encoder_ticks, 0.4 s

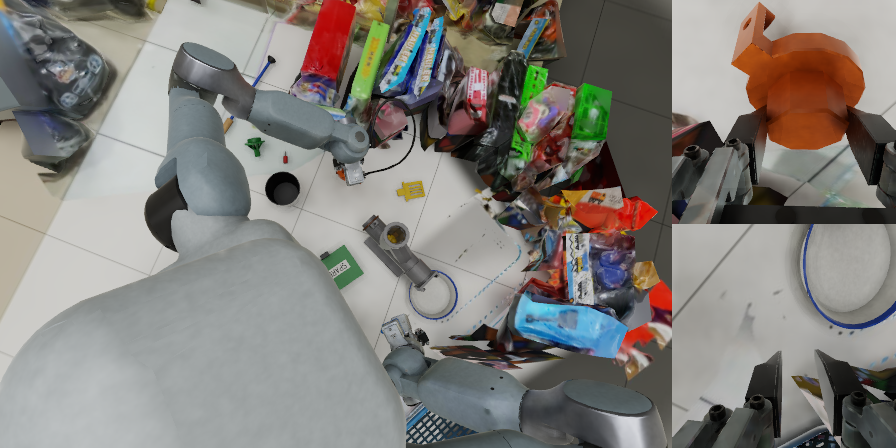R joints 23 69 -138 123 81 -19 53, 231 -212 139, 32 -3 -95, 94 -8 32, 23. L joints 42 -31 32 -98 35 25 60, 333 330 98, 10 12 -99, -95 29 -6, 46. Camera 109 29 1191, 8 14 -99, 86 -51 0
2310,2828,483,3447,2975,1829,2653,23,2523,1697,2407,930,2447,2336,2733,46

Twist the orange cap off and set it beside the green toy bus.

2310,2828,483,3447,2975,1829,2653,23,2512,1640,2478,931,2698,2400,2828,0
